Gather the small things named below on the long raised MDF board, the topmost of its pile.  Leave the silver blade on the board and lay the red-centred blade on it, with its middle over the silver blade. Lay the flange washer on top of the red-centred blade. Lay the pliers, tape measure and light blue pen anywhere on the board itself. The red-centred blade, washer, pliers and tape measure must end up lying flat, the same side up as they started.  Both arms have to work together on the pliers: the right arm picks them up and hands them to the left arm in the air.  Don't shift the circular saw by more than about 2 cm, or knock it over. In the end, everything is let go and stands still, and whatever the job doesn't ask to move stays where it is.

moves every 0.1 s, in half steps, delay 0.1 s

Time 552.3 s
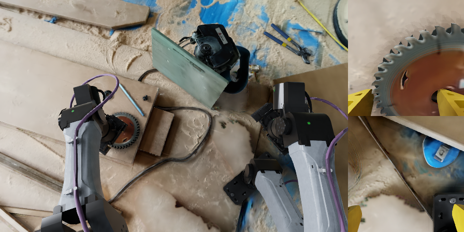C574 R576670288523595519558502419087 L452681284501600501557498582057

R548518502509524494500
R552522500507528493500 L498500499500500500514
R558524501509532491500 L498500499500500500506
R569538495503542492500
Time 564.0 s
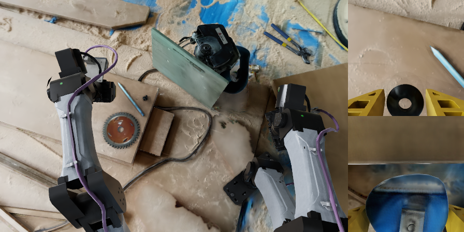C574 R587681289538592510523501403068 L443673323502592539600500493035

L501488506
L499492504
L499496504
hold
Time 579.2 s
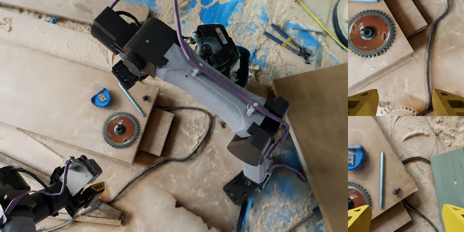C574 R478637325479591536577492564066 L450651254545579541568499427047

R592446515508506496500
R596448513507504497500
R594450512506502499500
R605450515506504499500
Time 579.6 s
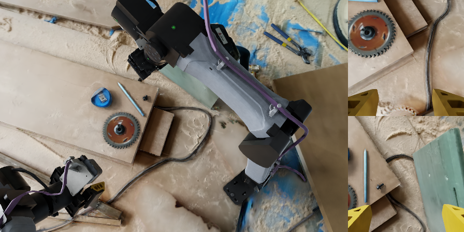C574 R490632330481590539578490562066 L450651254545579541568499427047

R586454509
R583456507505500503500
R583462507504498505500
R594464512503498507500
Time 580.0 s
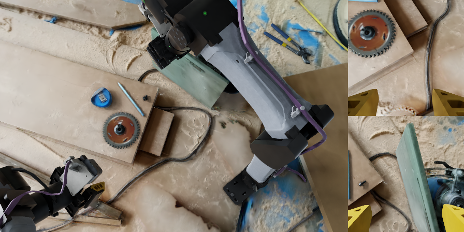C574 R500628334482589541580489559066 L450651254545579541568499427047

R580464512505500506500
R574466513506498509500
R573472514506496512500
R579474519505496513500
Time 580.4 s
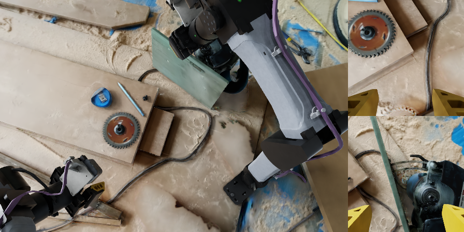C574 R514626339481590540581491558066 L450651254545580541568499427047

R567470520508498513500
R559470524513494516500
R558476526515492518500
R565480533515492520500
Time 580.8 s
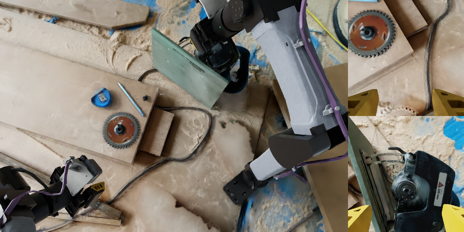C574 R526627343478590538582496557066 L450651254545579541568499427047

R554474531516496516500
R550478530519494515500
R551486528519492515500
R560494532516492516500
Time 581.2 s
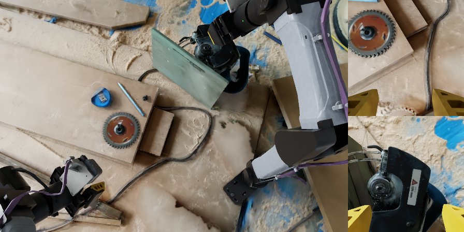C574 R536630349473588539582500557066 L450651254545579541568499427048

R555486529517494514500
R550488530518492513500
R550502530516490511500
R559514534514490512500
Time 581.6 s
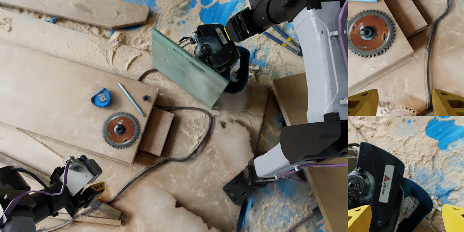C574 R547631353469585542582502557066 L450651254545580541568499427048

R553512532512494511500
R552520534513492509500
R550528533511492508500
R559534534510492510500
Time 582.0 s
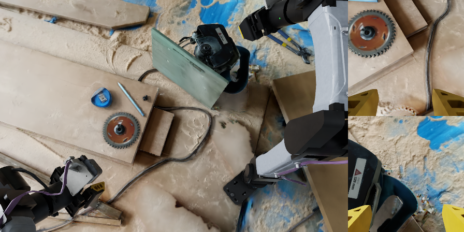C574 R557635357466583543582503557066 L450651254545580541568499427048

R554526531511494508500
R553528530511492508500
R551530528513492506500
R561536531513492506500
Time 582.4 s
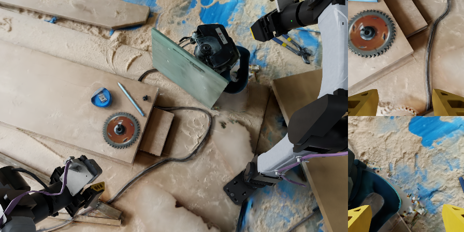C574 R566641360464582544582504558066 L450651254545580541568499427048

R553532525510494507500
R553534525510494507500
R553534525511492505500
R562540526513492506500
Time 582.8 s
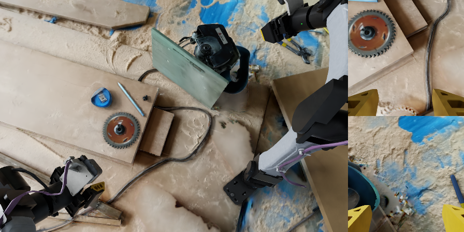C574 R576648364462581545581505559066 L450651254545580541568499427048

R553530522511494505500
R553530522512494504500
R553528525515492503500
R563532529517492504500
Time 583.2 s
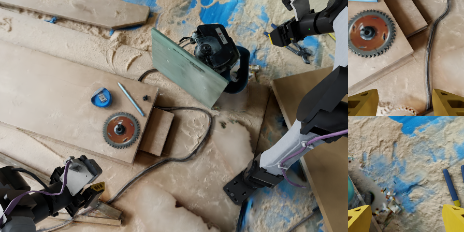C574 R585657366461580544580506560066 L450651254545580541568499427048

R557522527515494503500
R558520529516496501500
R557516530516494501500
R566522532518494503500
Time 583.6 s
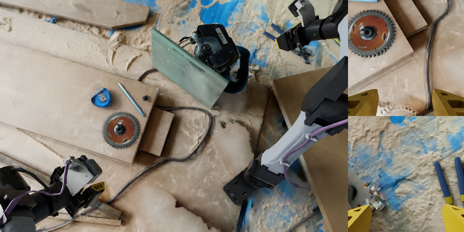C574 R594665368459580545579506561066 L450651254545580541568499427048

R558520526516496501500
R557526520513496502500
R556526522514494500500
R562528526516494501500
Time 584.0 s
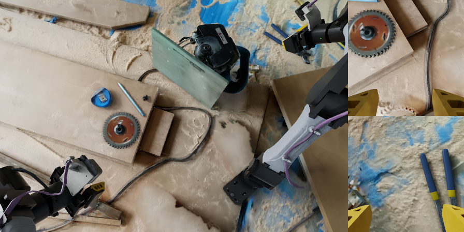C574 R603672371459579546578504562066 L450651254545580541568499427048

R554526521513496502500
R550522516512496504500
R542514517513496502500
R536508518513496502500
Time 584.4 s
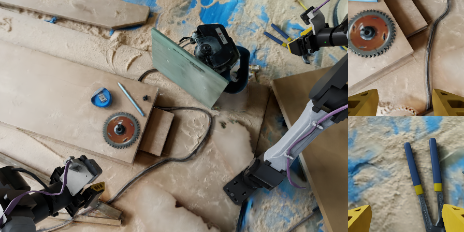C574 R611679373459578548578502563066 L450651254545580541568499427048

R531506512510496502500
R528504510509496504500
R523502506508498506500
R518500503507498507500
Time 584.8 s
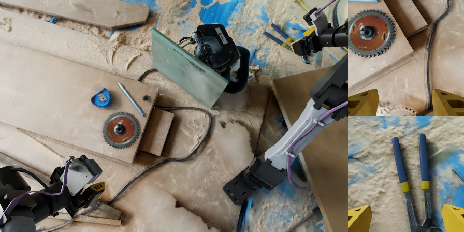C574 R616682375460577549577499564066 L450651254545580541568499427048

R516500501505500506500
R515500503505500506500
R516502501505500506500
R513500502505500506500
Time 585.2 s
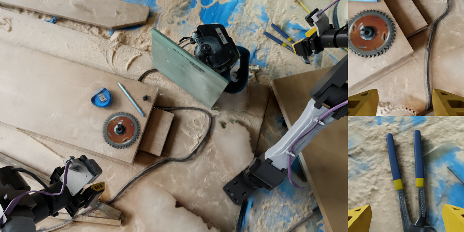C574 R618684376460577550576498565066 L450651254545580541568499427048

R510496500505500506500
R506492499505500506500
R506488499505500506500
R504488498504500508500
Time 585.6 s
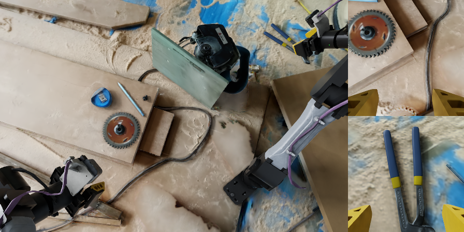C574 R618685376460577550576498565066 L450651254545580541568499427048

R504488498504500508500
R504492498503500507500
R500498497
R495502497
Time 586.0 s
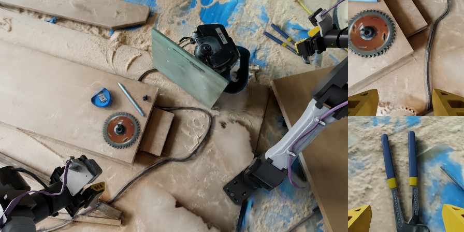C574 R620683377459574552576497564066 L450651254545580541568499427048

R492504494
R493502495
R497500498
hold
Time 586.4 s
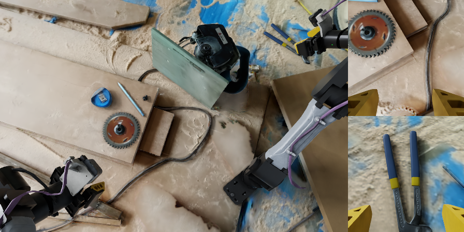C574 R619683376457574551576499565066 L450651254545580541568499427048

hold
hold
hold
R500508503501496498500
R502518504501490498500
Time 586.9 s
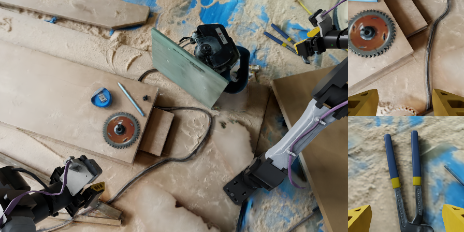C574 R619683376457574551576499565066 L450651254545580541568499427048

R505534503498484499500
R503546502497480500500
R497538493496484502500
R494534488496488502500
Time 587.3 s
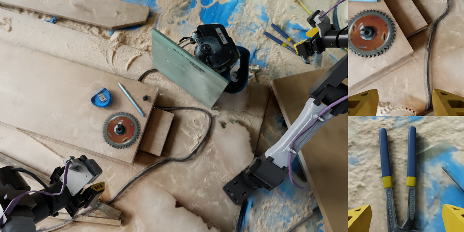C574 R621689378454575548571498571066 L450651254545580541568499427048

R494524488498494503500
R499514494
R499514494
R499514494
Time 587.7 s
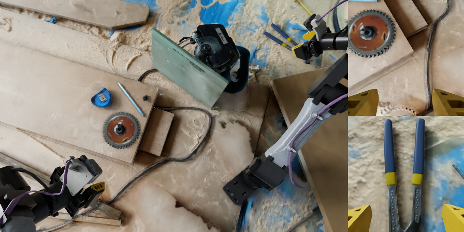C574 R620691377453575546569498573066 L450651254545580541568499427048

R501514496
R502514494
R501514496
R501514496
R501520496
R501522498
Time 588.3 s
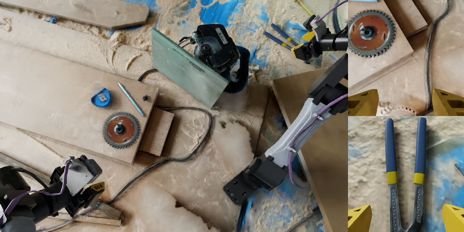C574 R620692377452575546568500573066 L450651254545580541568499427048

R503522502
R505518506
R505512506
R505512506
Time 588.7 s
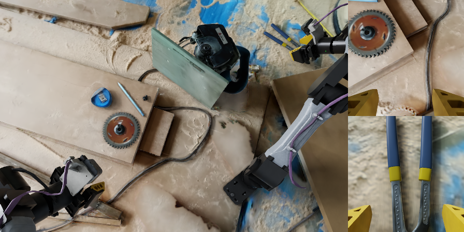C574 R619695376451575545569502573066 L450651254545580541568499427048

R505514506
R505510506
R505508506
R505502506
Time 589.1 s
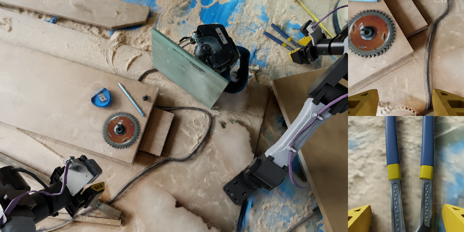C574 R619697376451575545569501573066 L450651254545580541568499427048

R505502506
R504502505
R504502505
R504502505
R503502502
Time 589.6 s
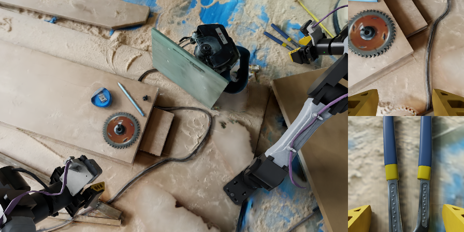C574 R620697376451574546569500573066 L450651254545580541568499427048

hold
R502502501500500500492
R500502500500500500492
R500502500498500499484
R503502500500500497484
